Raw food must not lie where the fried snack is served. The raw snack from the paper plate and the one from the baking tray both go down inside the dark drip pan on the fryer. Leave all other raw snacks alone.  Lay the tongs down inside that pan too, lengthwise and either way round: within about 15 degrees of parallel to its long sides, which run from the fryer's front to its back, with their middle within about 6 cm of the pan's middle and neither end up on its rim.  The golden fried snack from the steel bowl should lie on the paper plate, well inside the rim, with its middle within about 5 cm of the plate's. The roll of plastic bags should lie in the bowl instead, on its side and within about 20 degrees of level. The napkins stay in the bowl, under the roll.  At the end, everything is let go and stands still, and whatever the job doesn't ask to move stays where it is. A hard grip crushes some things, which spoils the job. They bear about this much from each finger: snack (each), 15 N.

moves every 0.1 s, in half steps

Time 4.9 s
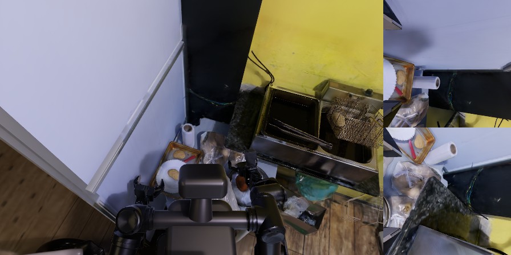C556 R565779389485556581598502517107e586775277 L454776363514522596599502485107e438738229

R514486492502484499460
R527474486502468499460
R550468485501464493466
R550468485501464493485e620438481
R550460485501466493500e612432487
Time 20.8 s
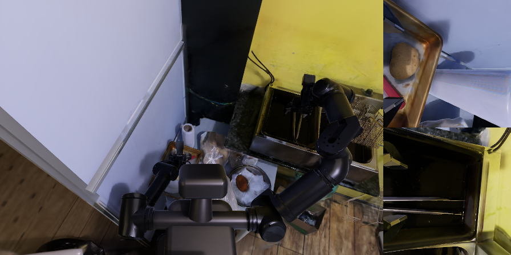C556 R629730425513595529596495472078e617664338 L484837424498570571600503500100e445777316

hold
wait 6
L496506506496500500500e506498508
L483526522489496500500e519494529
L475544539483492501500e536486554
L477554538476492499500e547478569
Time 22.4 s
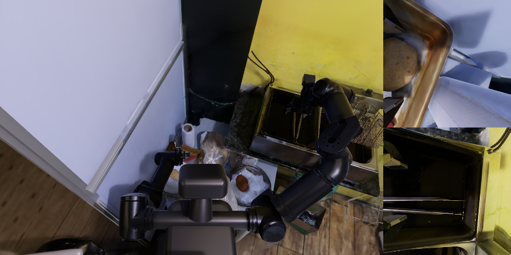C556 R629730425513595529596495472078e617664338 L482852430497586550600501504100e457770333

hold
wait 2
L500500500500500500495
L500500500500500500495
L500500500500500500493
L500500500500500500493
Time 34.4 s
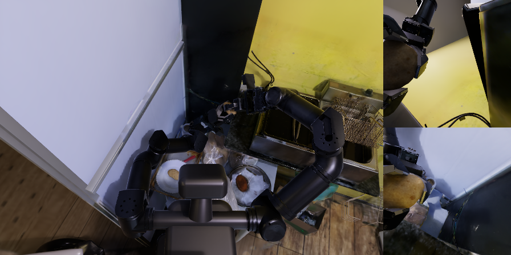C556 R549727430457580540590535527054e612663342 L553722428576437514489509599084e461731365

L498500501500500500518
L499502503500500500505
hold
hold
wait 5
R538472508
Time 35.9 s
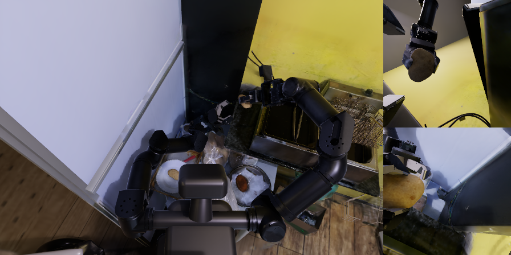C556 R567717433461581543592532521054e614661338 L553722428576436514489509599095e462731365

R558494512499518492500
R565506514497522488500
R560518513497526488500
R556522513499528487500
R555524511497526488500
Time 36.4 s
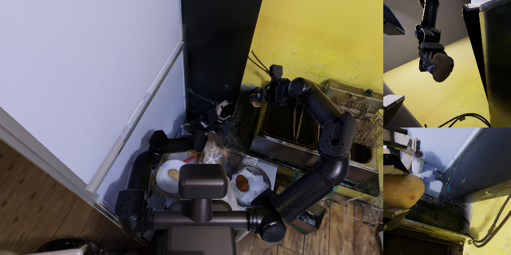C556 R582720436480585548597523500054e615661337 L553722428576436514489509599095e462731365

R555524511497526488500
R556524513496528486500
R552524510496526486500
R553522512497526488500
R552524510495526489500
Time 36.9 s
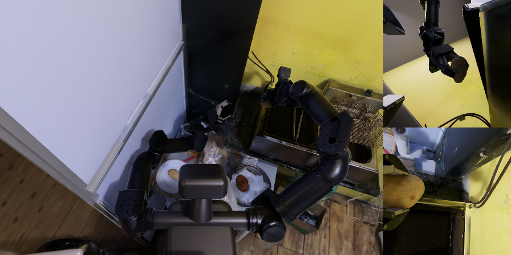C556 R597725439501588548596513475054e615661338 L553722428576436514489509599095e462731365

R555526511496526486500e506518513
R555526511496524486500e508524514
R549528512497522493500
R549530514497518493500
R551532513497514493500
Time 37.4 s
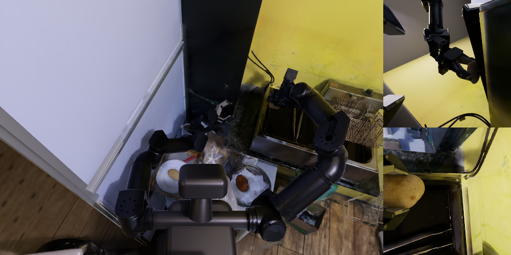C556 R609731442516588544591504458054e615665340 L553722428576436514489509599095e462731365

R551534513498510494500e508534518
R551536513498506494500e512538517
R541542511
R535544511
R531544511497500499500
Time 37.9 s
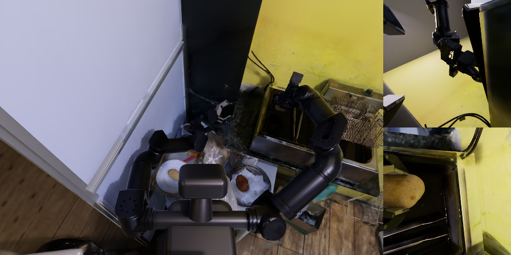C556 R621739445521588542589500454054e617672344 L553722428576436514489509599095e462731365

R528544510
R515544509
R508544508e502530514
R502526506497500499520e502522510
R499510503499502503520
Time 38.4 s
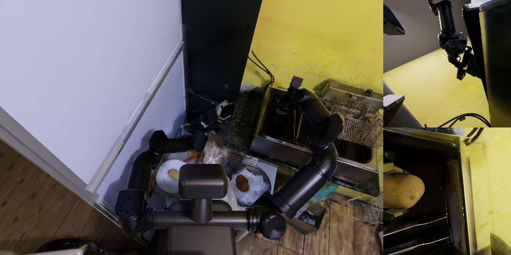C556 R625749447522589540589499454059e617677348 L553722428576436514489509599095e462731365

R499502503500500500514
hold
hold
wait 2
R495468493
R493436488
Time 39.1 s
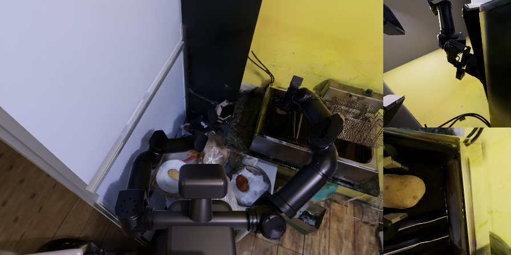C556 R625746446523589540589498454073e616676347 L553722428576436514489509599095e462731365

R463418494507500495500
R438420503511500491500
R419422504512496488500
R421420503513498486500
R419420504512498488500e490478491
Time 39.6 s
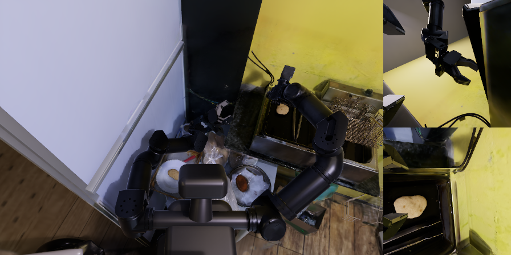C556 R610726446532582547588493452073e615667343 L553722428576436514489509599095e462731365

R419422504512496488500e486482497
R417424505512496488500
R418426502512498486500
R449452502508498492500
R480484500
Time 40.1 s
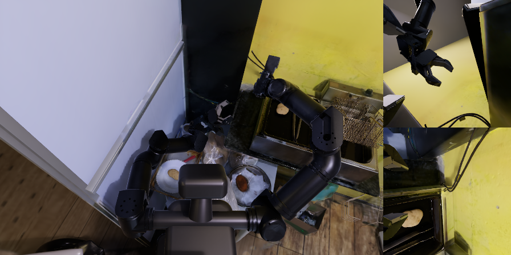C556 R594711447538575554588490453073e610662343 L553722428576436514489509599095e462731365

hold
hold
L501498497497500497500e498500501
L508490494490498491500e499506498
L514478487479498481500e500512496
L518466481470500471500e501518493
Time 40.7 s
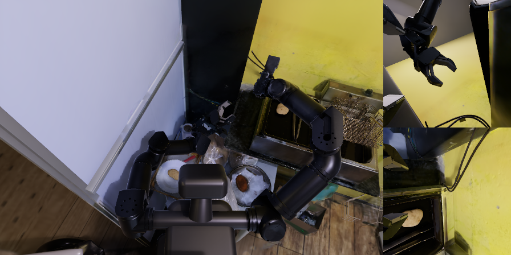C556 R595711447538575554588490453073e610662343 L555719427570432522489520597095e462733365

L518454477463502464500e502524490
L513438475456502458500e503528488
L502424475450502454500e503530486
L485412476448504450500e502532484
L467406479447508447500e501534482
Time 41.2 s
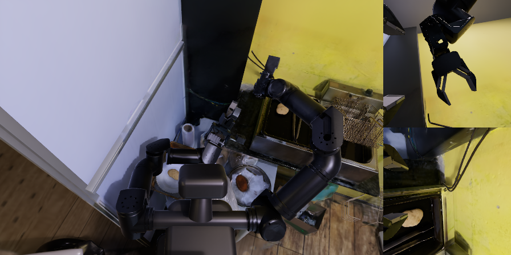C556 R595711447538575554587490453073e610662343 L556701422543426552506560580095e462740361

L447402483448510444500e500536480
L428402485450512445500e499536478
L410408484454512448500e498534479
L398416485459514450500e495532478
L393428485465514454500e496530480
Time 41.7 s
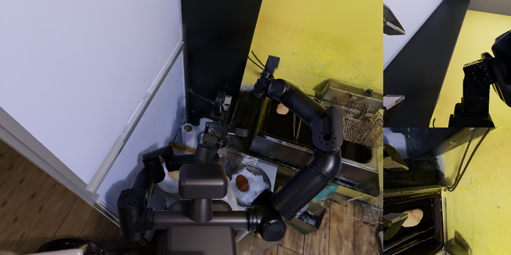C556 R595711447538575554587490453073e610662343 L537679419520441578545576547095e462748357

L391440484471512458500e494528481
L397450483478512464500e495524483
L413462485485510470500e496520485
L432476488491508478500e495516489
L459488491493504488500e497510493
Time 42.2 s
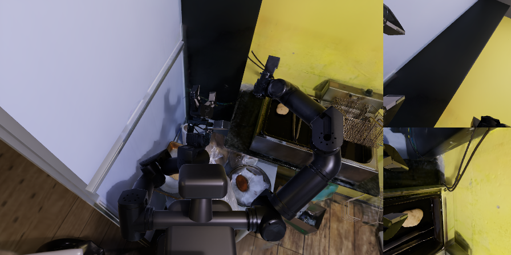C556 R595711447538575554587490453073e610662343 L516669415513449585567568530095e461753353

L483496496496502495500e499504498
L495498498
hold
hold
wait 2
R495506504499498498500e496502506
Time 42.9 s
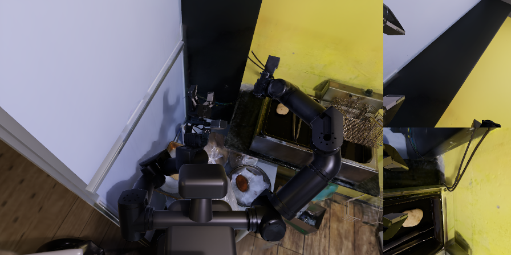C556 R595711447538575554587490453073e610663343 L515669415513450586568567529095e461753353

R484530513499492494500e490510517
R465564526497484488500e482522534
R442602533493474483500e471536549
R420636537491466480500e463552561
R397666529489458481500e456568569
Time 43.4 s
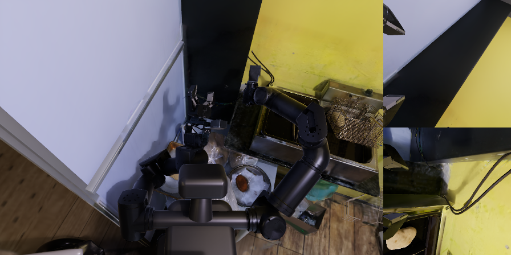C556 R583732455537571560593476471073e604671353 L515669415513450586568567529095e461753353

R369698515486450482500e450584571
R346722492483442486500e445602569
R323738463481436491500e442618562
R309742430480434498500e441628551
R377654442486460502500e462582527
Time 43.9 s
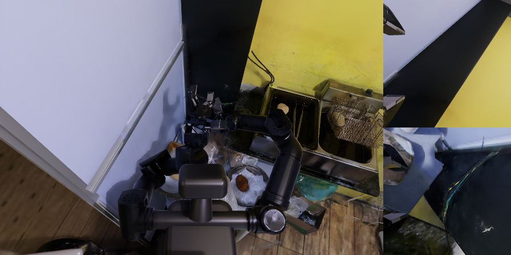C556 R546782450511575565592467522073e592695367 L515669415513450586568567529095e461753353

R373650417483460505500e462586518
R332666392485444511500e452610514
R369636397483460507500e463586509
R375622382483464512500e463586501
R343618363486452519500e457600492
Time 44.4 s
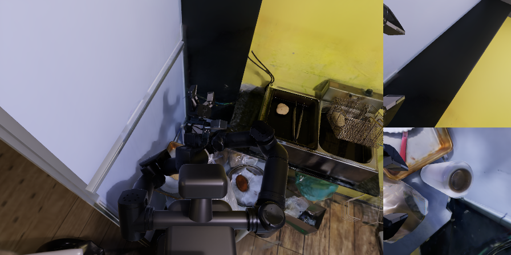C556 R513813428482580556578477558073e583715369 L515669415513450586568567529095e461753353

R320636309476446521500e447616483
R342604315479456522500e453602477
R372570344485466520500e463582475
R406544377487474516500e473562477
R443522422491484510500e483536486
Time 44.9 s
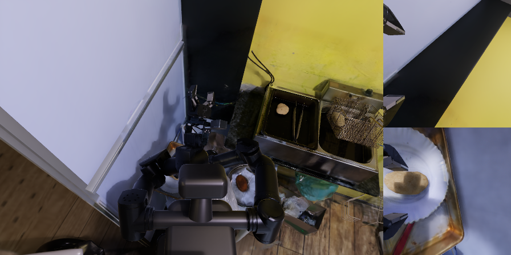C556 R482833392454581535557497582073e574736364 L515669415513450586568567529095e461753353

R475508467495494504500e492516492
R490500491
R495498498
hold
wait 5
R495524504502500506500
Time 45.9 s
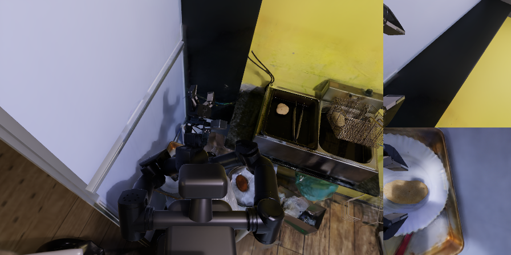C556 R479834390451581534555499583073e573738363 L515669415513450586568567529095e461753353

R491546508505498511500
R493560503504500509500
R494558501502500506500
R489548500501500502495
R490542502500500500495e482538473
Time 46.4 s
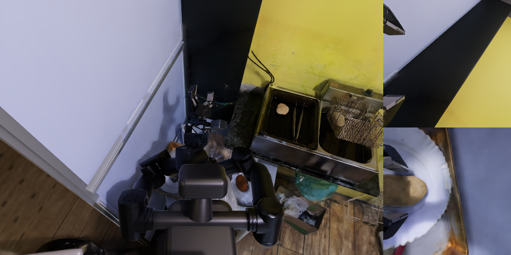C556 R477845392447577536555499584072e569746359 L515669415513450586568567529095e461753353

R492522501500500500493e492528482
R498510496496502502493
R499502498498500501493
R501500502500500500493
R501500502500502500493
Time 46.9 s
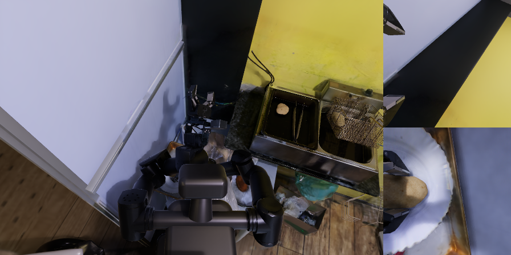C556 R476847392446577535554500584061e568749356 L515669415513450586568567529095e461753353

R500500500500500500493
R500500500500500500493
R500500500500500500493
R500500500500500500493
R502500499500500500493
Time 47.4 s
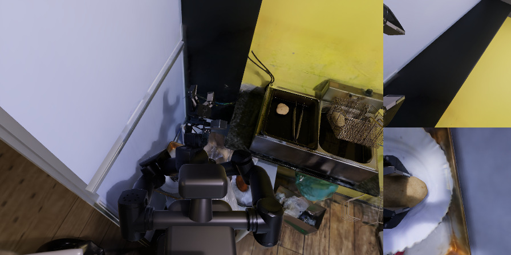C556 R476847392446577535555500584051e568749356 L515669415513450586568567529095e461753353

R500500500500500500493
R500500500500500500493
R500500500500500500495
R500500500500500500495
R511472495500500500506
